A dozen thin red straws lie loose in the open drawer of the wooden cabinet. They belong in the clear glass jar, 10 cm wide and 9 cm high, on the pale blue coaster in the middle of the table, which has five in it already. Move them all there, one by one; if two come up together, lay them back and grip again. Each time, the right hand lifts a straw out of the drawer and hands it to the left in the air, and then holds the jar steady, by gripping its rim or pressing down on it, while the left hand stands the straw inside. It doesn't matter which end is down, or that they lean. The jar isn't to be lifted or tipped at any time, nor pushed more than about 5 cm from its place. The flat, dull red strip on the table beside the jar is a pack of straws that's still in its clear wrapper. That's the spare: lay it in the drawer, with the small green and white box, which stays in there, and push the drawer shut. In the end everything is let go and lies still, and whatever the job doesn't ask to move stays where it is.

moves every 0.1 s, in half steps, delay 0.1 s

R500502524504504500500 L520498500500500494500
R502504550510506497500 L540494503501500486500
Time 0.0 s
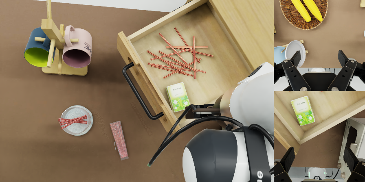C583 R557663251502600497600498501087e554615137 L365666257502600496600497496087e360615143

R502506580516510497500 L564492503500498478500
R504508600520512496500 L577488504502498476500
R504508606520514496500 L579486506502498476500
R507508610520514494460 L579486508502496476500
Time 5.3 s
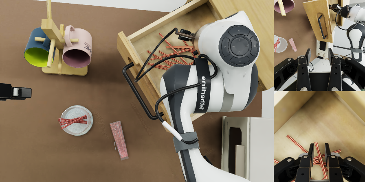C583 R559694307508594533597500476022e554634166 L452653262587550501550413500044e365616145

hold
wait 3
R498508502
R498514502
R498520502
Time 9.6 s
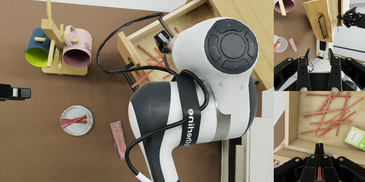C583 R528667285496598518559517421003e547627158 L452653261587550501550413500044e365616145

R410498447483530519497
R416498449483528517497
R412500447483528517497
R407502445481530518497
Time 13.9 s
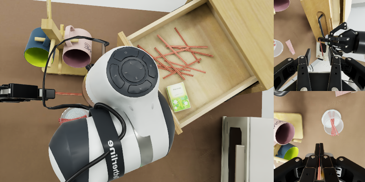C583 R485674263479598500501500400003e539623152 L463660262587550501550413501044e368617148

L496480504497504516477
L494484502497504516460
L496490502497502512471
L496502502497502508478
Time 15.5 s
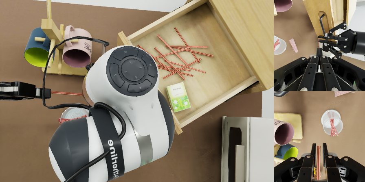C583 R485674263479598499501499400019e539623152 L462658262583556499556417501002e368618150

L502496498
L502492496
L502492496
L502494496
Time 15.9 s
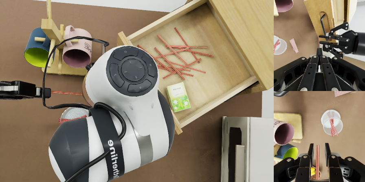C583 R485674263479598499501499400023e539623152 L462658263583556499556417501002e368618150

L502496496
L502496496
L502496496
R500512496 L479510494500500504497
R497526492 L455522492501500508497
R495546484500500504500 L438548483499500514497
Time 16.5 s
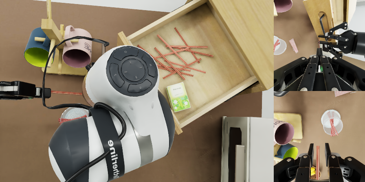C583 R485674262479598499501499400023e539623151 L462658263582557500557418501002e368618149

R490564479 L428568474499500518497
R490566479502500506500 L433572467499502516497
R488576473505500508500 L445580458501502518497
R487584467505500508500 L454588453501502518497
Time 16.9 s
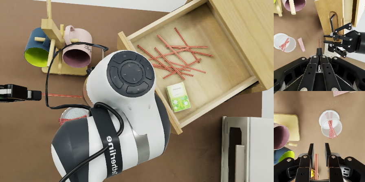C583 R484683261477597497501497400023e540622150 L454667260578563499563422502002e367617147

R487588463505502508500 L460590453503502518497
R487592459505502508500 L466594455505500518497
R484592455505502510500 L470596454506500520497
R484590455507500509500 L476594454508500519497
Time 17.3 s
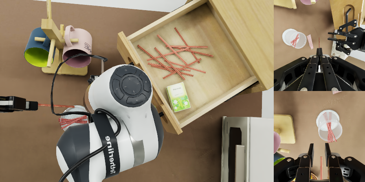C583 R482696257474597497501497400023e540620147 L450680255572569498569428503002e367615143

R486590453507500509500 L478588456507502517497
R486590451507502507500 L479582458507502517497
R486586453507502507500 L479576462505502516497
R491558463506502506500 L482554473507502511497
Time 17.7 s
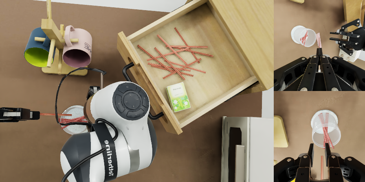C583 R479709251470595497501497400023e540619144 L448692249566575499575434503002e367614140

R494552472506502506500 L484542479507502509497
R494544480506502506500 L487534483507502507497
R495544484506502506500 L487532483507502507497
R495544484506500506500 L489528485507502507497
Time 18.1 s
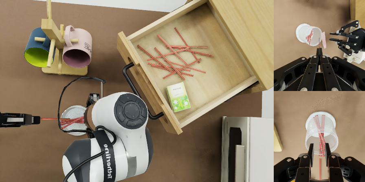C583 R478716248469595497501497400023e540618143 L447697247564577499577436503002e367614139

R495538488506500504500 L489526487506502506497
R495532492506500504500 L491518491504502506497
R496528496506502504500 L491512493504502504497
R496526498506502504500 L494508494504502504497
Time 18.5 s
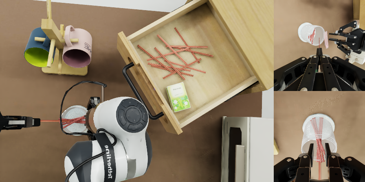C583 R478721246467594497502498400023e540618143 L446699246563578499578438503002e367614138

R496526500504502504500 L494506496504502502497
R494528500 L494508496504502502497
R494526502 L494508496
R494522504506502502500 L494506496
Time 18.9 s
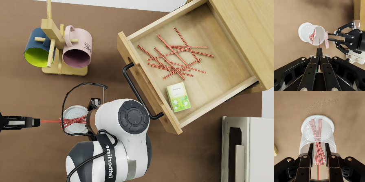C583 R478723246467594497501497400023e540618143 L446700245562578499578438503002e367614138

R494518504506502502500 L496504496
R494514504
R494512504
R494510504
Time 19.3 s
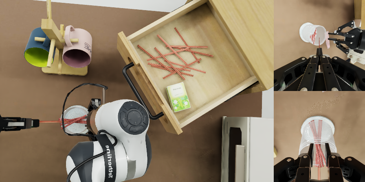C583 R478724246467594497501498400023e540619143 L445700245562579500579438501002e367614137

R494510504
R494510502
R498506502
hold
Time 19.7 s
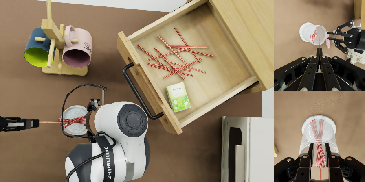C583 R478725246466594500501500400023e540619143 L445700245562579500579438501002e367614137

hold
hold
hold
hold
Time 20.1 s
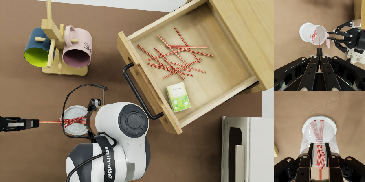C583 R478726246466594500500500400023e540619143 L445700245562579500579438501002e367614137

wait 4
R500510498
R502520496
R504530494 L510516503
R505536492 L520532504
R506528494 L537558505
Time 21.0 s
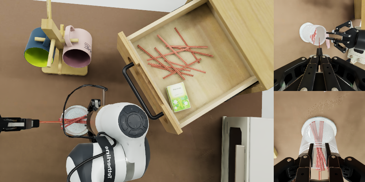C583 R478727246466594500500500400023e540619144 L446701245562579500579438501002e367614138

R503522492 L544574504
R503522492 L543568505
R503522492 L541562505
R503522492 L535550507
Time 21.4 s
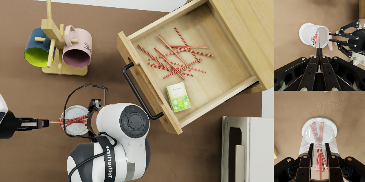C583 R478728246465594500500500400023e540619144 L451711245560580500580440501002e369616143

R503522492 L531540508
R503522492 L527532508
R503522492 L525524506
R503522492 L523520506
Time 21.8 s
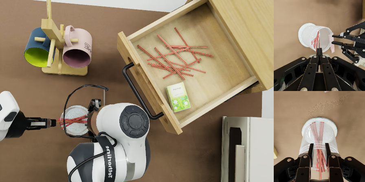C583 R478728246465594500500500400023e540619144 L454717245560580500580440501002e371617146

R503522492 L521516506
R503522492 L521514508
R503522492 L521514508
R503522492 L521514508
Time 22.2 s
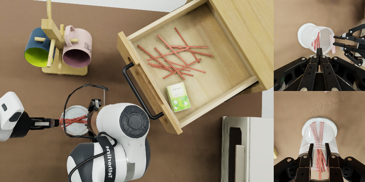C583 R478728246465594500500500400023e540619144 L456720245560580500580440501002e372618148

R503522492 L519510509
R503522492 L517506509500500496514
R503522492 L515502509500500496511
R503522492 L513498509500498496511
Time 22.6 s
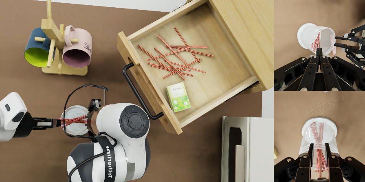C583 R478728246465594500500500400023e540619144 L457722245560580500580440501007e372618149

R503522492 L511498509
R503522492 L511498509
R503522492 L511498507
R503522492 L508500505
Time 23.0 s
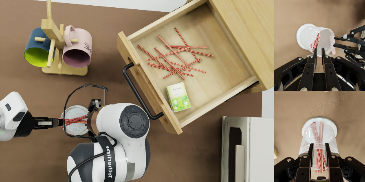C583 R478728246465594500500500400023e540619144 L457721245561580500580439501013e372618149

R503522492 L504500504
R503522492
R503522492
R503522492
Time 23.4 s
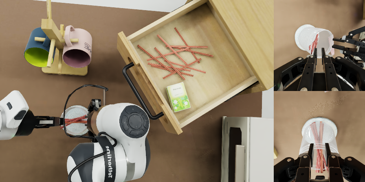C583 R478728246465594500500500400023e540619144 L458722246561579500579439501013e372619150

R503522492
R503522492
R503522492
R503522492
R503522492
R503522492
R503522492
R506498494 L486480499
R508474495 L474462500
R516434501498506498500 L464432501502502494500
R523394508498512496500 L456406500499502490500
R531362514496520496500 L458386501497504486500
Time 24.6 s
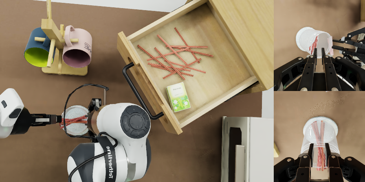C583 R478723247464593502499501400023e541618142 L455715248563578502578437501013e371618147

R539344517496524494500 L462376503497504484500
R548344518495528492500 L474376506497504482508
R552348520493530491500 L485378509497504482508
R552354520493530491493 L493382513497504482513
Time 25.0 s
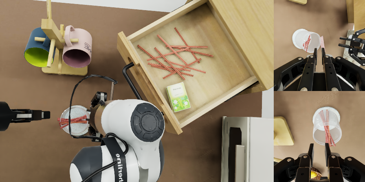C583 R482703251464593506488502401023e543615137 L452699251569573503573431501017e368615143

R550356524493530491493 L497384514495504482506
R555362530493532491494 L497386516495504482511
R561366537493532491500 L495386518495502484506
R574378550493532493500 L495384518493502485511
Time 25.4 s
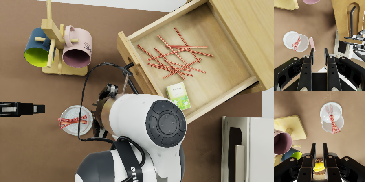C583 R488681255466594510475502403016e545614134 L452682255575566503566425498029e367615141

R587392563493532493500 L495384518491502485506
R590424571493530493500 L495396516491500487512
R586452575491528493500 L495410516491500489507
R580474576491526493500 L497422514489500489506
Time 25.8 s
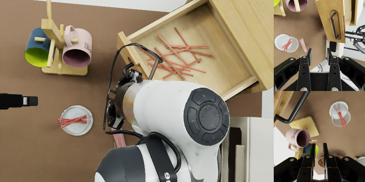C583 R499664263468593515461502408016e547615136 L451665259580560504560420497041e366615142

R555488556491518493500 L499450508489502493500
R556496554493518493500 L497460508489502493500
R561498555493518493500 L497466508490502495500
R573498562494522494500 L497462510490502495500
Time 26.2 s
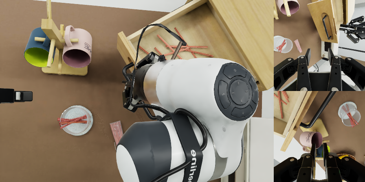C583 R507662272469594517454501411016e547618144 L452655261583556504556417497044e366615143

R560498547494518494500 L496470506488500497500
R562504551494518494500 L496482502488500497500
R560510553494520494500 L496494498488500499500
R567514561494522494500 L494500496490502499500
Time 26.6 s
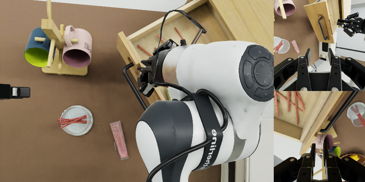C583 R516662280470594520448501415016e549621150 L452651262584554504554416497044e366616144

R552512546494518494500 L494502496490502501500
R546526549494518496500 L494500496490502501500
R542538551494518496500 L494500498492500501500
R545548557494522496500
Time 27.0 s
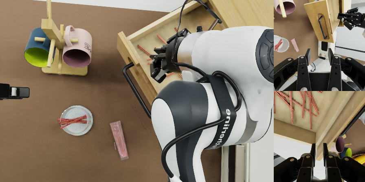C583 R524665288472594521441501419016e550625156 L451651262584554502554416499044e365616145

R533566556496522498500
R520578555498524498500 L502502498
R508584548500524498500 L502502498
R500562530500520498500
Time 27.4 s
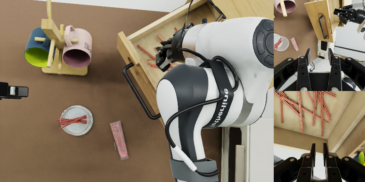C583 R529675295474594522435500424016e550629161 L451651262585553501553415501044e365616145

R499558518498516498500
R499552510498514498500
R500550506500514498500
R500548506500514498500
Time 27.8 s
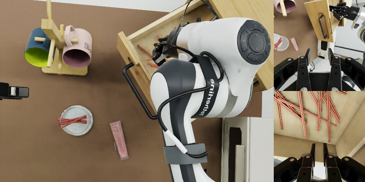C583 R529685300475594524430500428016e550631164 L451651262584554501554416501044e365616145

R498540502498512498500
R498534500498510498500
R500526498498508498500
R500524498500508498500
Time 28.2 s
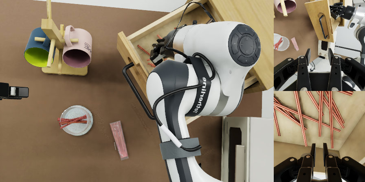C583 R529690301475594525429500430016e550632164 L451651262584554501554416501044e365616145

R500524498500508498500
R500524498498506498500
R500524496498506498500
R500516496498506498500
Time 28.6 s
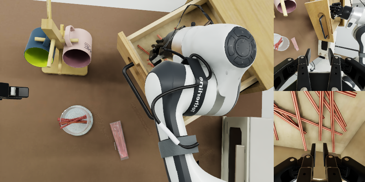C583 R529693301475594525428499430016e549632164 L451651262584554501554416501044e365616145

R500510498
R500506498
R500504498
R500504498
R500504498
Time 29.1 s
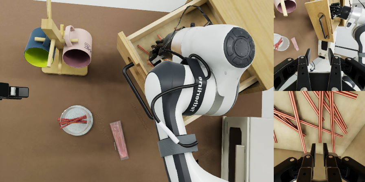C583 R529694301475594524428499431016e549632164 L451651262584554501554416501044e365616145

R500504498
hold
hold
hold
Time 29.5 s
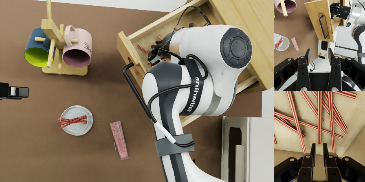C583 R529695301477594525427499432016e548632164 L451651262584554501554416501044e365616145

hold
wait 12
R500508498
R498516500
R498524500
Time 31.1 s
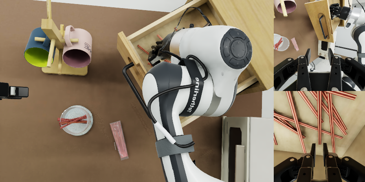C583 R529696300477594524426499432016e548632164 L451651262584554501554416501044e365616145

R498528502
R496520502502498500483
R496512502502498500483
R496506502502498500484
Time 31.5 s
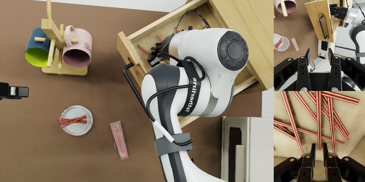C583 R529698300477594525426499433003e548632164 L451651262584554501554416501044e365616145

R498506502
R498506502
R498506502
R498506502
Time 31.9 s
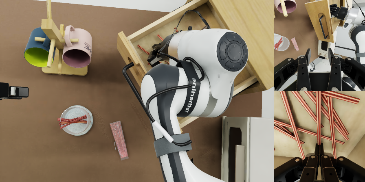C583 R529698300477594525426500433003e548631164 L451651262584554501554416501044e365616145

R498506502
R498506500
R498506500
R500476498
R500446496
R501418488500490498497
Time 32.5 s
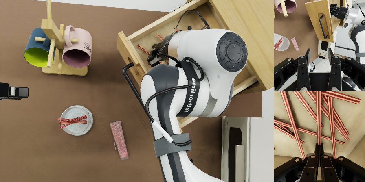C583 R529698301477594526426500433003e548631163 L451651262584554501554416501044e365616145

R502394480498480494497
R504402478498480494497
R510402473497474490497
R514404471497468488497
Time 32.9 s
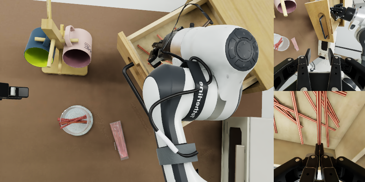C583 R527687298475594525432501427003e548630162 L451651262584554501554416501044e365616145

R516418473495470488497
R501422466497466488497
R489426457497464486497
R485438459497468486497
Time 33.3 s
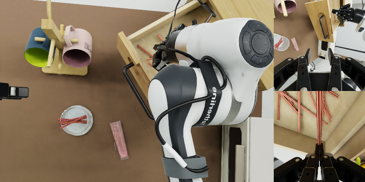C583 R526676294475594521445504416003e549629161 L451651262584554501554416501044e365616145

R470446452497468486497
R460456447497464486497
R464466451497470488497
R483474465509436481497
